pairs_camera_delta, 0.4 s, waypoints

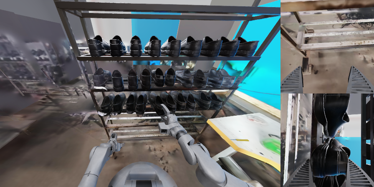R 175 138 656, -17 -36 92, -3 -93 -37, 91. L -215 491 786, -1 44 90, 100 2 0, 119. Base. Camera 559, 1 -84 -54

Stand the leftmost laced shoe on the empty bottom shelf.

R: position x=+5 y=+84 z=-131 rotation rx=+0.3 ry=+2.6 rz=+1.4 grip=-41 | L: position x=+0 y=+0 z=+0
